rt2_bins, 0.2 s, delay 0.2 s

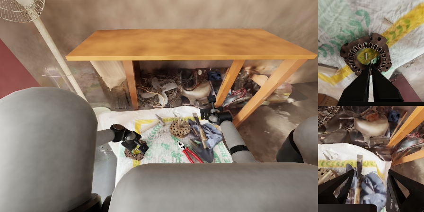R 598 -277 151, 75 -11 -66, 1 -98 18, 89. L 401 211 51, 0 0 -100, -82 58 0, 4. Base. Camera 62 60 761, 70 -1 -72, -1 -100 0

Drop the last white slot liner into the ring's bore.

0 128 128 128 128 128 128 3 126 127 117 128 129 128 255 128 128 128
